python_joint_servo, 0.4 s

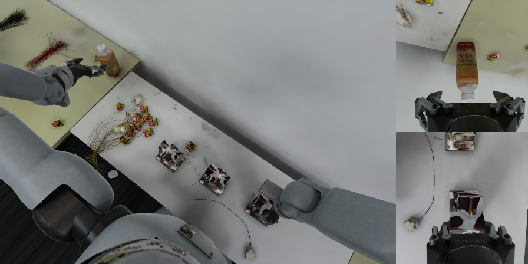R joints -126 -69 57 123 81 -34 -6, 300 -157 94, 0 0 -100, 100 1 0, 59. L joints 73 28 39 -101 53 33 -6, 356 716 180, 74 32 -59, -38 92 2, 101. Camera 103 9 1001, 29 22 -93, 60 -80 0
right.servo_j([-2.206, -1.199, 0.990, 2.147, 1.420, -0.596, -0.098])
right.gripper.move(0.059)
left.servo_j([1.266, 0.492, 0.684, -1.763, 0.919, 0.582, -0.098])
left.gripper.move(0.101)

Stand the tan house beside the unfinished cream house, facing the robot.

right.servo_j([-2.208, -1.285, 0.932, 2.128, 1.495, -0.510, -0.055])
right.gripper.move(0.052)
left.gripper.move(0.102)
